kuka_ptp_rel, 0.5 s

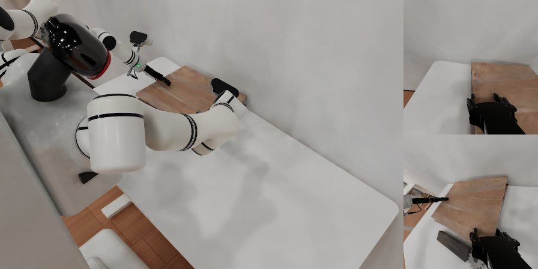R joints 59 115 -115 -30 84 41 -15, 472 22 64, 29 55 -78, 40 -81 -43, 59. L joints -43 -83 146 45 -93 -18 -8, 543 319 71, 61 -12 -78, 1 -99 16, 59. Camera -174 -562 894, 52 47 -71, 68 -73 1

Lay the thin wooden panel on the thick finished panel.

R: PTP_REL {A1 -0.46, A2 2.33, A3 -0.37, A4 2.19, A5 -0.78, A6 -3.29, A7 0.41}
L: PTP_REL {A1 -0.11, A2 -6.63, A3 -9.55, A4 -12.00, A5 -8.92, A6 -4.83, A7 20.93}
